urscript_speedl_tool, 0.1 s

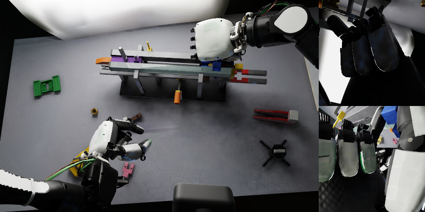R 82 678 342, -1 93 -37, 99 -4 -12, 20, tips 48 96 68, 50 51 73, 23 76 8, 36 74 -7, 49 74 -22. L -117 707 130, 86 24 46, -52 32 80, 26, tips 27 -105 64, 26 -53 66, 13 -81 2, 28 -79 -10, 44 -78 -23. Camera 852, -10 95 29, 99 11 0

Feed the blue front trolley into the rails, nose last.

speedl(in_tool([0.002, -0.011, -0.001, 0.00, 0.00, 0.00]), a=5) # right
rq_move(255) # right
set_thumb([0.000, 0.000, 0.000]) # right
set_index([0.000, 0.000, 0.000]) # right
set_middle([0.000, 0.000, 0.000]) # right
set_ring([0.000, 0.000, 0.000]) # right
set_little([0.000, 0.000, 0.000]) # right
speedl(in_tool([0.000, 0.000, 0.000, 0.00, 0.00, 0.00]), a=5) # left
rq_move(173) # left
set_thumb([0.000, 0.000, 0.000]) # left
set_index([0.000, 0.000, 0.000]) # left
set_middle([0.000, 0.000, 0.000]) # left
set_ring([0.000, 0.000, 0.000]) # left
set_little([0.000, 0.000, 0.000]) # left
